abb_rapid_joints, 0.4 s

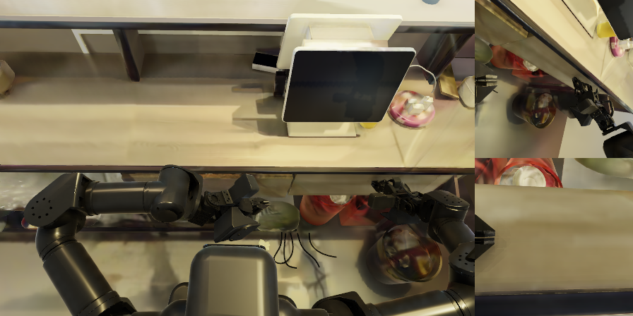R joints 54 -104 -10 -74 -16 -26 5, 494 -550 -74, 71 19 -67, 69 0 73, 0. L joints 86 139 93 -132 113 35 26, 334 -100 112, 28 -77 -57, -94 -34 0, 0. Camera -2 2 958, 51 -3 -86, -1 -100 2
T_ROB_R: MoveAbsJ [53.6,-103.6,-10.3,-73.5,-15.5,-25.6,5.3], vmax, fine, tool0;
T_ROB_R: g_MoveTo 0.0;
T_ROB_L: MoveAbsJ [85.8,138.9,93.3,-131.5,112.6,35.5,25.8], vmax, fine, tool0;
T_ROB_L: g_MoveTo 0.0;

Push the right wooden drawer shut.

T_ROB_R: MoveAbsJ [45.4,-97.5,-8.6,-76.8,-10.2,-23.8,9.3], vmax, fine, tool0;
T_ROB_R: g_MoveTo 40.0;
T_ROB_L: g_MoveTo 40.0;
